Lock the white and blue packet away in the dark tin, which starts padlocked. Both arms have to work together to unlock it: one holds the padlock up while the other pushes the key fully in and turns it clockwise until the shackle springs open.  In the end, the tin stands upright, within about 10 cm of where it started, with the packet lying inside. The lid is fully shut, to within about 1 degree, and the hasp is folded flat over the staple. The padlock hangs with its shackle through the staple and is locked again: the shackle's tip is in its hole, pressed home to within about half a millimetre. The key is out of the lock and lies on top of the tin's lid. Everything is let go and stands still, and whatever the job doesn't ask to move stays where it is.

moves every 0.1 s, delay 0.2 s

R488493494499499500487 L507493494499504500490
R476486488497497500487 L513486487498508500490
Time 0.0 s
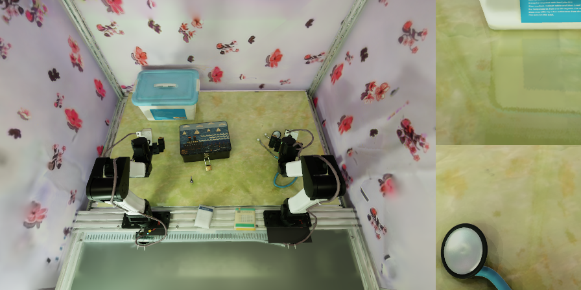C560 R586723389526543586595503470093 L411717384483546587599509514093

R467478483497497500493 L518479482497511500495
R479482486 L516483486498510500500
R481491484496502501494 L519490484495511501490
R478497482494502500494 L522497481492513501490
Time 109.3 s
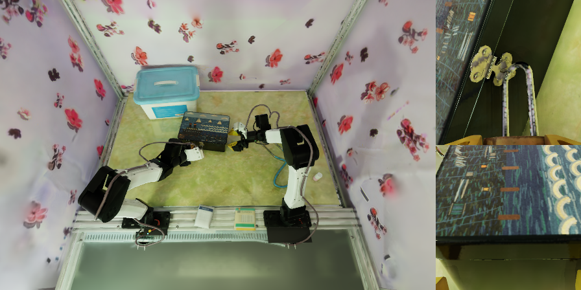C560 R508724385407537506508505600063 L472714369542560568526564428030

R481497489499491505500 L546493476490527490490
R481497490499492505500 L548486480486527490490
R481497491499492505494 L549483480487528488490
R481496491500492505494 L550482480490528485490
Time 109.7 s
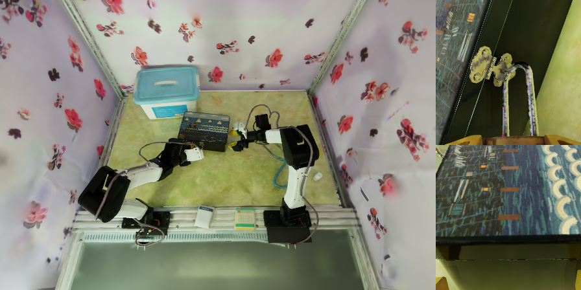C560 R508724385407537506508504600063 L472714369542561567525563427030

R480495491500491506494 L549484476499529481490
R479494491500491506500 L549485475506530478490
R478493491500490506495 L550486472513532476490
R477492490500490507500 L551485469518534476490
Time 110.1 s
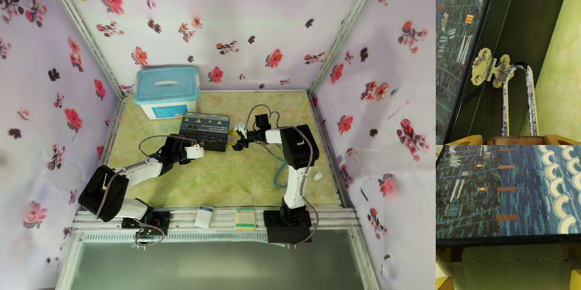C560 R508725386408538507509504600057 L473713369544565562524558422030

R477492489500490507500 L551483470517535480490
R477492488500489507500 L550481472515535485490
R477492488500489507500 L552475475509535490490
R477493488500489507500 L553470476504535492490
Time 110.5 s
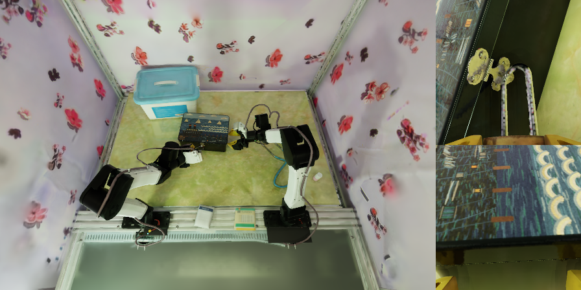C560 R509725386408538507509504600054 L473715367550552569525568431030

R477493488500490507500 L553467479501536493490
R477493488500490507500 L552465482499536494490
R477493487500489507500 L552466480503538492490
R476492486499489508500 L551468477507538490490
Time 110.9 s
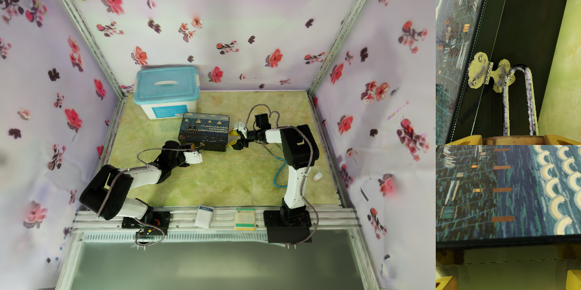C560 R509725386408538507509504600054 L473714368550553568519570431030

R475492485499488508500 L549474472515539488490
R475492485499488508500 L548479469520540486490
R475492485499488508500 L547480468518537485490
R475492485499488508500 L546483468518537485490
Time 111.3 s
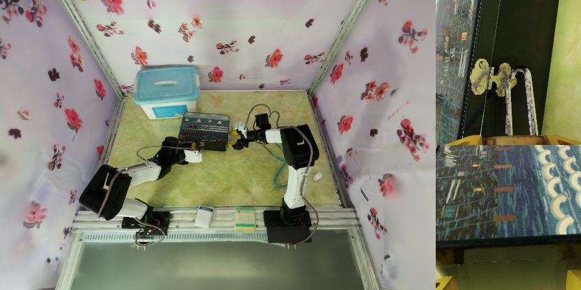C560 R509725387408539508510503599054 L473713369552556565509572431030

R476492485499488508500 L545486468516536486490
R476492485499488508500 L544488468516536486490
R476492485499488508500 L544488468513534488490
R476492485499488508500 L543487468512535490490
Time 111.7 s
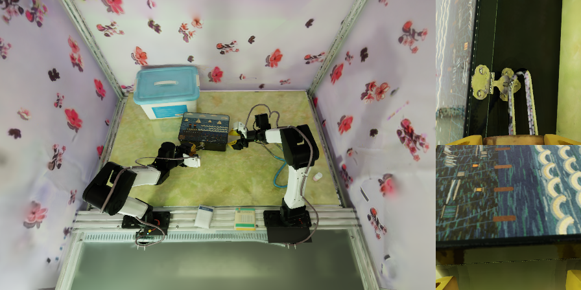C560 R509725387408538508509503599053 L473714367558543569503583445030

R476492485499488508500 L542487468511536492490
R476492485499488508500 L542484469508536492490
R476492486499489508500 L541481471505534493490
R476492486499489508500 L541480472503533493490
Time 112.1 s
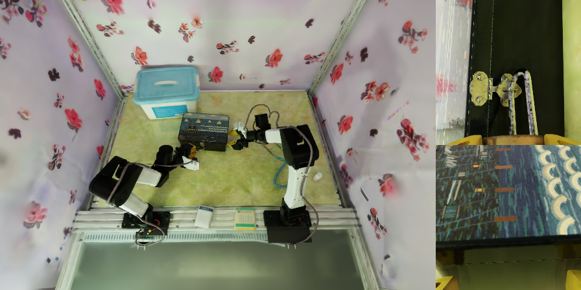C560 R508725386408538507509503600053 L473714366562537569499588453030

R476492486499489508500 L541480472501531492490
R476492486499489508500 L541481472501530492490
R476492486499489508500 L541481472500529491490
R476492486499489508500 L541481472500529490490
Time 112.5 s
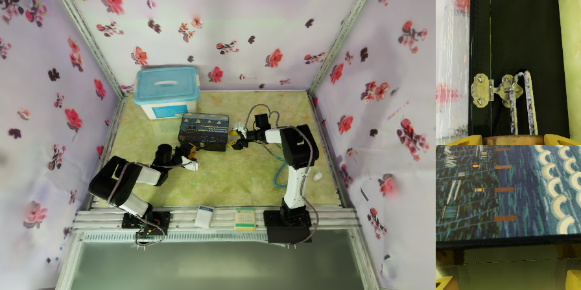C560 R508725386408538507509503600053 L473714366564537567495590456030

R476492486499489508500 L541481472500529490490
R476492486499489508500 L541481472500529490490
R476492486499489508500 L541481472500528490490
R476492486499489508500 L541481472500528490490
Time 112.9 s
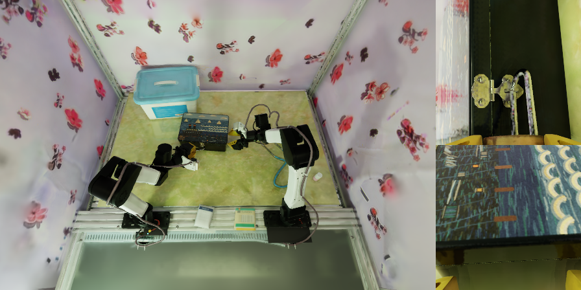C560 R508725386408538507509503600053 L473714366564537567494590456030

R476493486499489507500 L540481473503531490490
R477493485499489507500 L538481474507535490490
R477494485498489507500 L536480475510538490490
R477494484498489507500 L535480477513539489490
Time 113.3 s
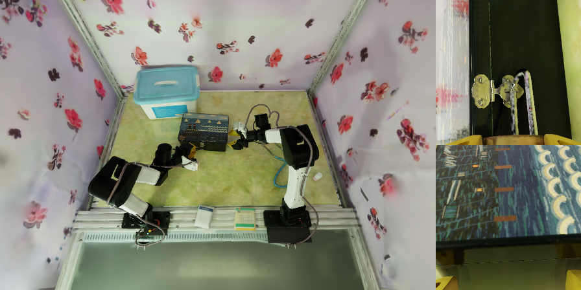C560 R508725386408538507509503600053 L473714366565537567493590456030

R477495484498489507500 L534479478515539489490
R477496483498489507500 L533478478516538489490
R477496483497489506500 L532477479517538489490
R477497482497489506500 L531476480518537489490
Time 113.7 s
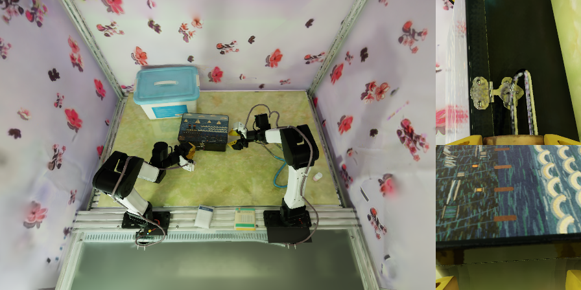C560 R508725386408538507509503600053 L472715366573532560488593464030

R475497481497489506500 L531476479519538489490
R474497479497488507500 L531475478520539488490
R472496477496487507500 L532474476520540488490
R470496475496486507500 L532474475521540488490
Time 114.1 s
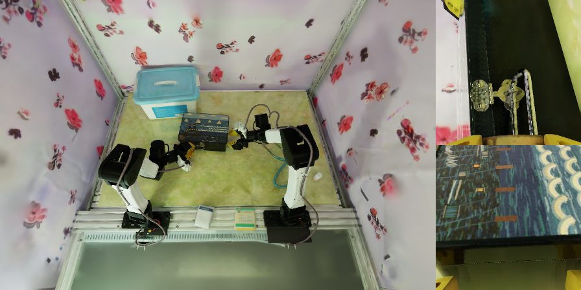C560 R508725386408538507509503600053 L471716367581526553486596475030

R469495473496486508500 L535470473518538489490
R467494471496485508500 L537466470515535490490
R467494471496485508500 L537467469513533491490
R467494471496485508500 L537467469512532491490
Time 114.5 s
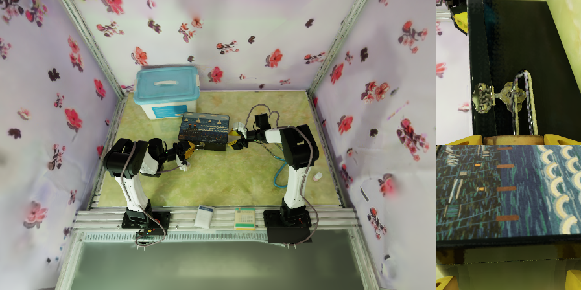C560 R509725387408539507509503600053 L471716368587520546486598484030

R467494471496485508500 L536471468511531490490
R467494471496485508500 L536474468511531490490
R467494471496485508500 L535477468511531490490
R467494471496485508500 L535480468511531490490
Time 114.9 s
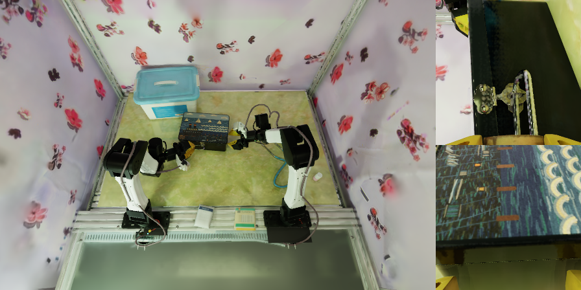C560 R509725387408539508509503600053 L471716368587520545485598485030

R467494471496485508500 L535480467510530490490
R467494471496485508500 L536479467509530490490
R467494471496485508500 L536476467508530491490
R467494471496484508500 L537473467508529492490
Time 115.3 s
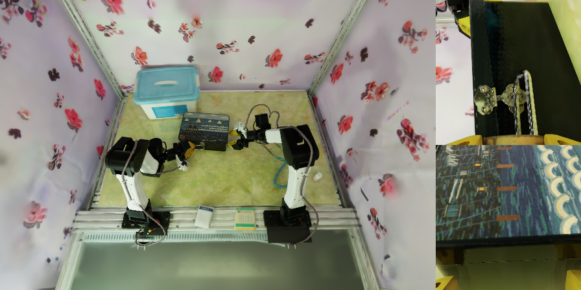C560 R509725387408539508509503600053 L471716368588518544486598488030

R467494471496485508500 L537470468507529492490
R467494471496485508500 L538467468507529492490
R467494471496485508500 L538467468508529492490
R467494471496484508500 L538468468508529492490
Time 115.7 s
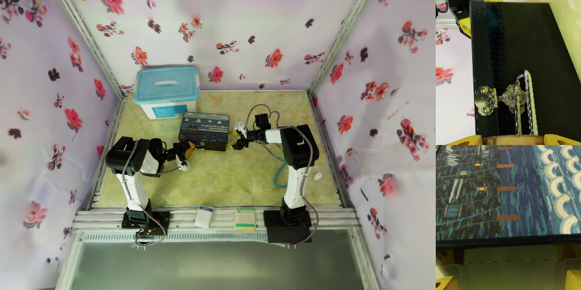C560 R509725387408539508509503600053 L471716368588517544486598489030

R466494471496484508500 L538472468509529492490
R466494471496485508500 L537475467509529491490
R467494471495485508500 L537479467508529491490
R467494471496484508500 L536482467508529491490
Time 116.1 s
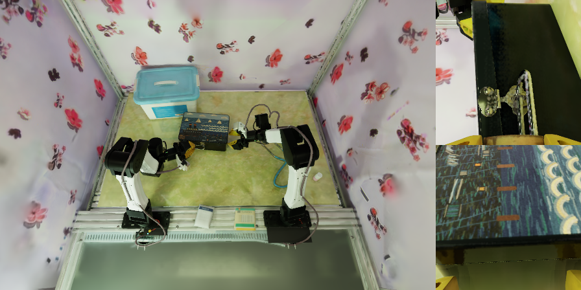C560 R509725387408539508509503600053 L471716368588518544486598488030

R467494471496484508500 L536482467508529491490
R466494470496484508500 L536482467507528491490
R466494470495484508500 L536482467506528492490
R466494470495484508500 L537480467506528492490
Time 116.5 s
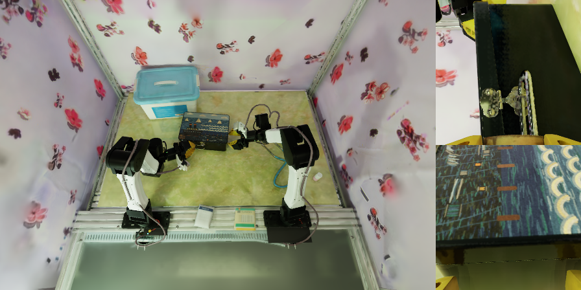C560 R509725387408539508510503600053 L471716368589516544487599491030

R466494470495484508500 L537477467505528493490
R466494470495484508500 L537476467505528493490
R466494470495484508500 L537477467505528493490
R466494470495484508500 L537477467505528493490
R466494470495484508500 L537477466505528493490
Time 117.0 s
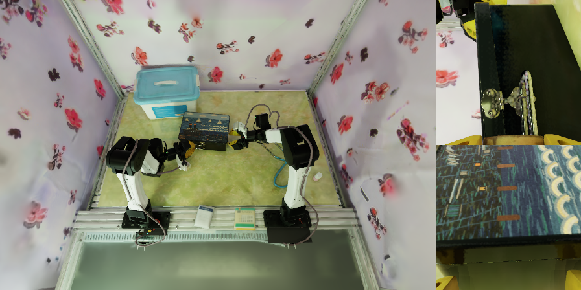C560 R509725387408539508510503600053 L471716368589516543487599491030

R466494470495484508500 L537477467505528493490
R466494470495484508500 L537477466505528493490
R466494470495484508500 L537477467506528493490
R466494470495484508500 L537477466506528493490
R466494470495484508500 L537477467506528493490
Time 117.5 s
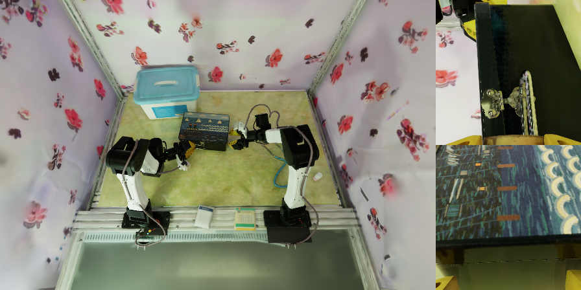C560 R509725387408539508510503600053 L471716368589516543487599491029

R466493471496484509500 L538478466504529493490
R465492471496484509500 L538479465503529493490
R465491471497484509500 L539470464502530494490
R464490471497484509500 L541461464502531494490
R463489471497483510500 L542463462502531494490
R462488471498483510500 L542466462504532493490
R462488471498483510500 L541478462506531491490
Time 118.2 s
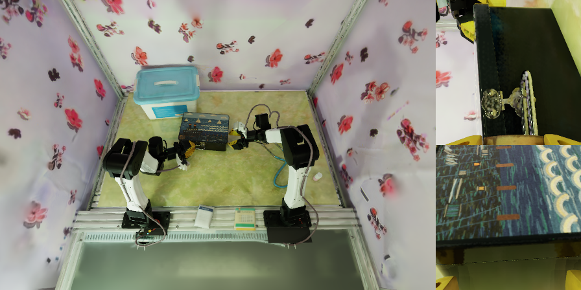C560 R509725387408539508509503600053 L472715368589520542485598486029

R463488471498483510500 L540488462507531490490
R462488471498483510500 L540498463507531489490
R462487471497483510500 L539506463507530489490
R461487470497483510500 L538504462504530491490
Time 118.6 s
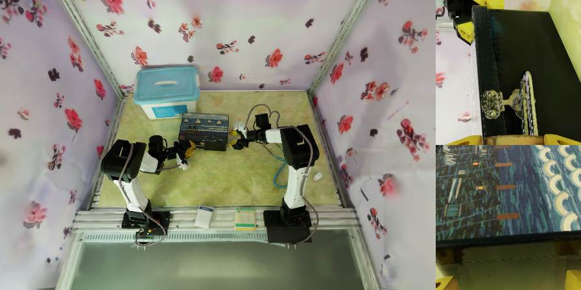C560 R509725387408539508510502599053 L472715368589521541485598485029

R460487469497482510500 L537502460499528492490
R459487468497482511500 L538491459496528494490
R459487468497482511500 L539482458495528495490
R459487468497482511500 L540473459495528495490
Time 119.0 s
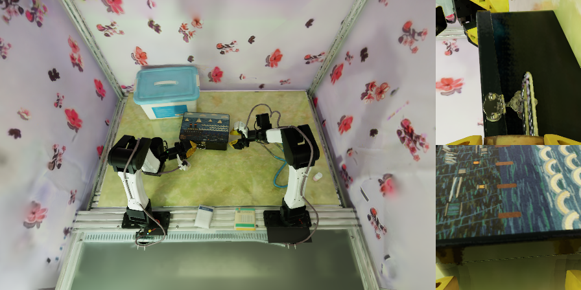C560 R510725388408539509511502599053 L473716368590514541487599495029

R459487468497482511500 L541464460496529495490
R459487468497482511500 L540466460499529494490
R459487468497482511500 L540468462503530492490
R460487468497482510500 L540479463505530491490
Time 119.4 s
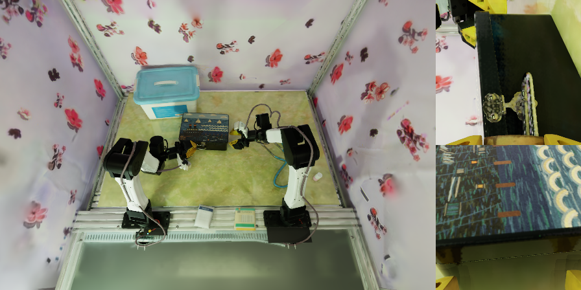C560 R510725388408539509511502599053 L473714368589520541485598486029

R460487469497482510500 L539489462506530490490
R460487469497482510500 L539497463506530490490
R460487469497482511500 L539502463506530489490
R459487468497482511500 L538505462504529490490
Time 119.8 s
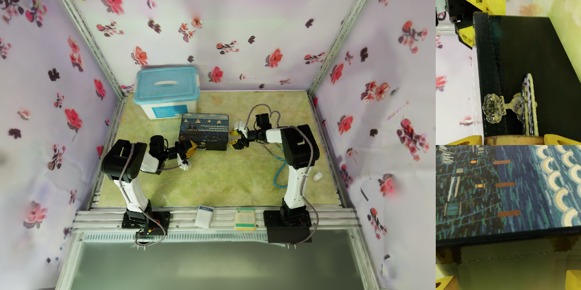C560 R510725388409539509511502599053 L473715368589521541484598485029

R458487466497481511500 L537504461500528492490
R457486465497481511500 L536503460496527493490
R456486465496481511500 L536503460494527494490
R456487465496481511500 L536499459493527495490
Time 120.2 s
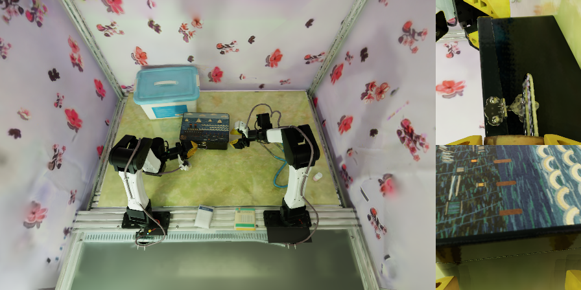C560 R511725389409540510512501599053 L474716368591514540487599496029

R456486465496481511500 L536496459493527495490
R456486465496481511500 L537493459493527495490
R456487465496481511500 L537489459494527495490
R456486465496481511500 L537486459494527495490
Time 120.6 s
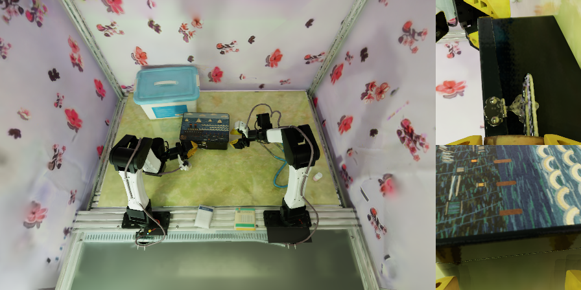C560 R511725389409540510512501599053 L474716368591513540487599497029

R456486465496481511500 L537485458494528495490
R457486465496481511500 L538485458496528494490
R457486465497481511500 L538485459497528494490
R457486466497481511500 L538485459498528493490
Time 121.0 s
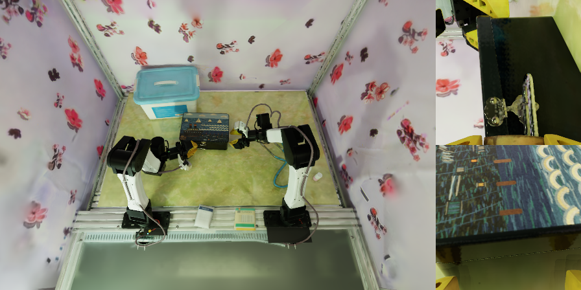C560 R510725388409540510512501599053 L474715368590516540486599492029

R457486466497481511500 L538485459499528493490
R457486466497481511500 L538485459499529493490
R457486466497481511500 L538485459499529493490
R457486466497481511500 L538485459499528493490
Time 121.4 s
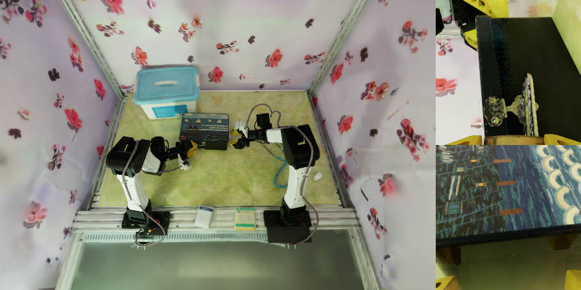C560 R510725388409540510512501599053 L474715368590517540486599491029

R457486466497481511500 L538485459499529493490
R457486466497481511500 L538485459499529493490
R462489468496483510500 L533487466499524494490
R466492471496485509500 L529488473499519494490
R470494473496486507500 L524489479499514495490
R475497475495488506500 L520490486499510495490
R483499482496492504500 L515491490498506495490
R491502489497495503500 L511491493497502495490
R498503493497496502500 L508491495497500494490
R505505496498498501500 L505491497496498494490
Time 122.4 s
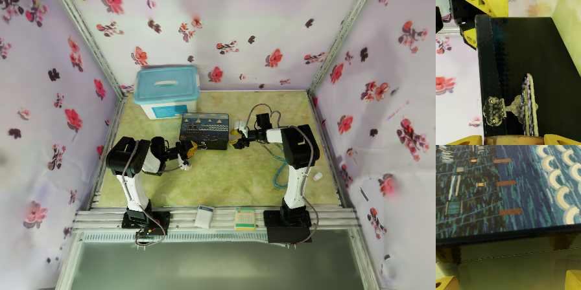C560 R510725388409540510512501599053 L474715368589517541486598489029

R505504498497498501500 L505491497497500494490
R506503500497498501500 L505491497498501495490
R502503501498498502500 L506491497499503495490
R499501504498498502500 L506492497500503496490
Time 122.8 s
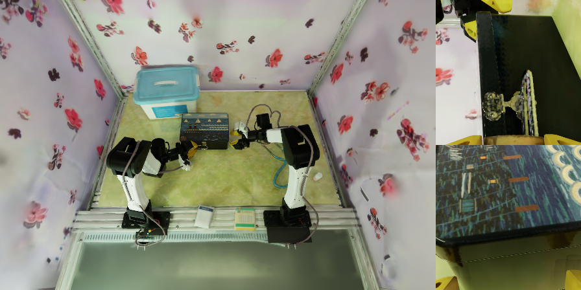C560 R511726387409541509511502599053 L474715368588517545488598486029

R492499501498497503500 L509491494500505496490
R485498497498495504500 L512491491500507496490
R479497491497493506500 L516490487501510495490
R473495485496490507500 L520489484501513495490
